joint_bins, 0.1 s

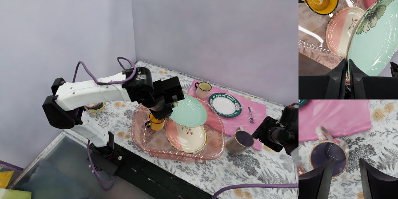R joints 1 74 59 -36 8 14, 327 -312 160, 63 -14 -76, -25 -97 -4, 44. L joints -57 77 85 -78 -25 -109, 193 84 252, 54 -3 -84, 71 -52 47, 4. Camera -123 4 726, 57 29 -77, 46 -89 1

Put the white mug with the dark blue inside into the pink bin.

128 128 128 128 128 128 124 127 129 128 129 128 129 0
